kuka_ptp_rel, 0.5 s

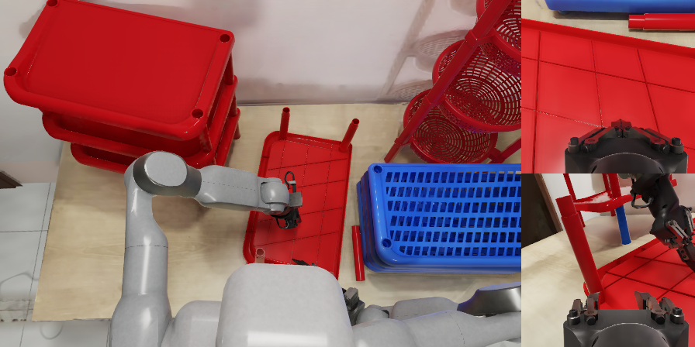R joints 15 13 -131 124 44 39 20, 233 -103 74, 54 75 -38, 74 -64 -21, 52. L joints -34 -84 100 -90 -90 29 3, 393 -139 36, 3 -40 -92, -100 -9 0, 0. Camera 35 -9 1326, 38 1 -93, 4 -100 1

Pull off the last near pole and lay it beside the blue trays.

R: PTP_REL {A1 -14.69, A2 4.69, A3 10.94, A4 -4.42, A5 -12.79, A6 3.71, A7 11.13}
R: GRIP(52.6)
L: GRIP(0.5)
